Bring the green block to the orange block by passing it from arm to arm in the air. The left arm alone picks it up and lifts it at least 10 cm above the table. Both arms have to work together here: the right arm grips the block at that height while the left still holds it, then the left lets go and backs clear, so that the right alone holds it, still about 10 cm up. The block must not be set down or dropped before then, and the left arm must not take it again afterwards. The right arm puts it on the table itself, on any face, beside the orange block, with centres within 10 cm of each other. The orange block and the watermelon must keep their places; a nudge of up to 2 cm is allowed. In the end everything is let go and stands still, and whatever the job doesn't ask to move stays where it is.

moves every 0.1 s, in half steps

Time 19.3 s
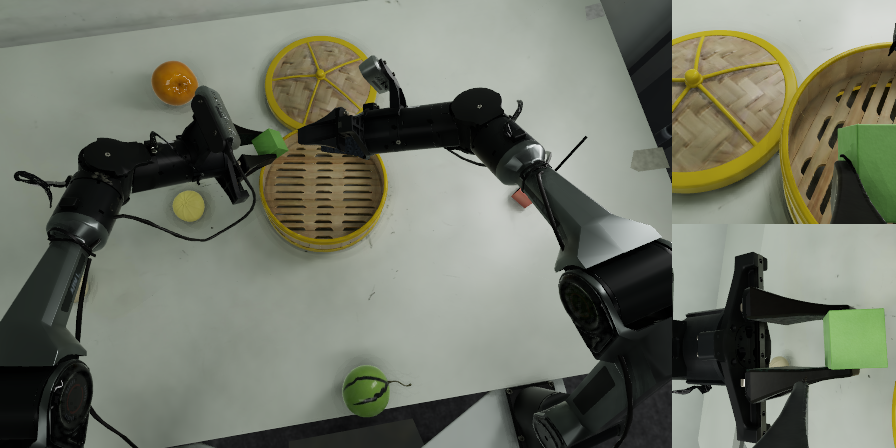C575 R490642324408539506539589526068 L476648325572557541544508411032

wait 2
R481506503502498500500
R463512505
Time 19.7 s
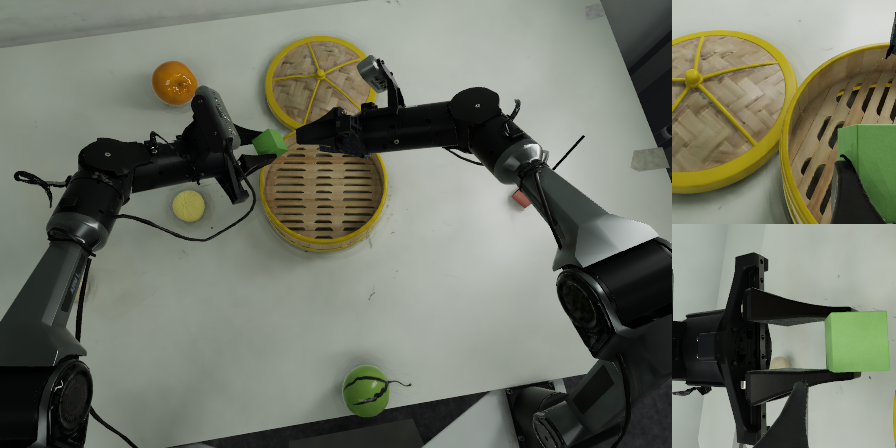C575 R489642324408538505538589526068 L476648325572557541544508411031

R443520506504498501500
R434526508
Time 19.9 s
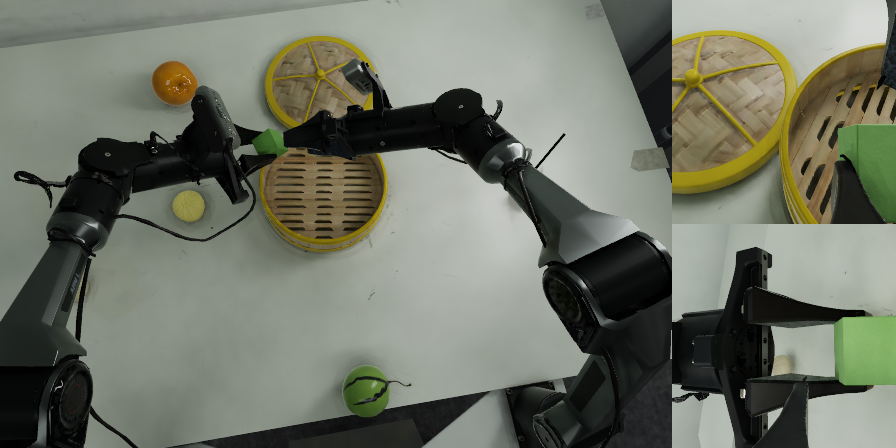C575 R483644324407538504537589528068 L476648325572557541544508411031

R440526511
R450522513
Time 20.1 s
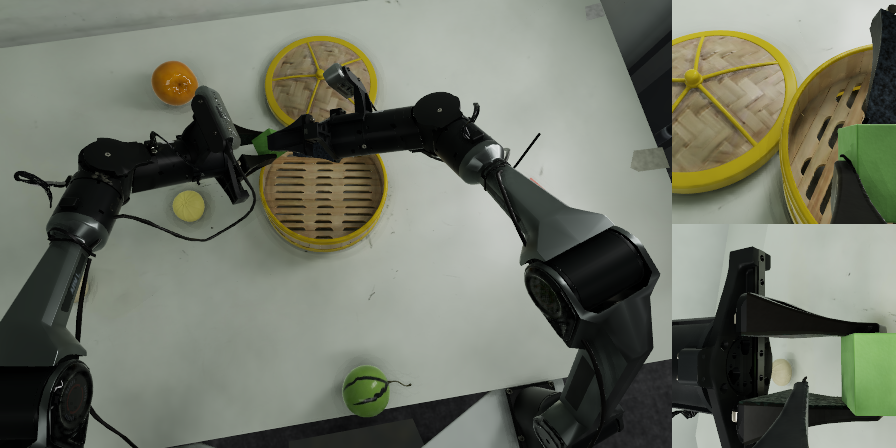C575 R479646324407538503537588528068 L476648325572557541544508411031

R466516513
R476512513
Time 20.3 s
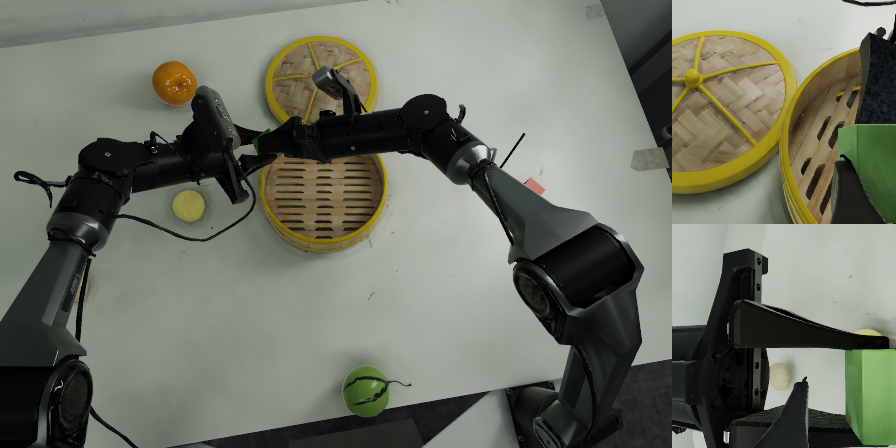C575 R475648324407538503537588529068 L476648325572557541544508411031

R486508512
R492506511
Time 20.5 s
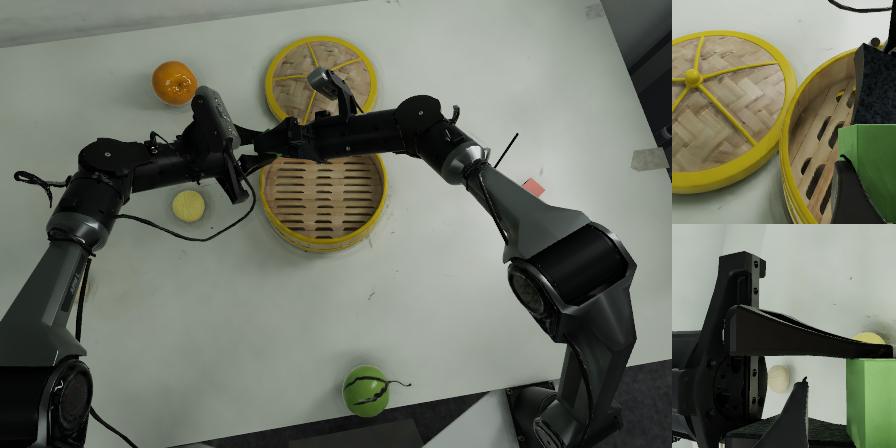C575 R474649325408538504537588529068 L476648325572557541544508411031

R497502510
R499502508
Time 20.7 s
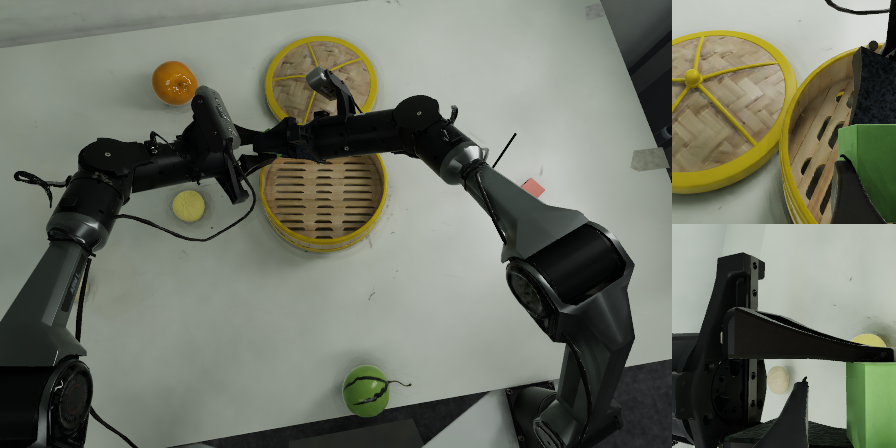C575 R473649325408538504537588529068 L476648325572557541544508411031

R501500508500504498460
R501500508500504498460
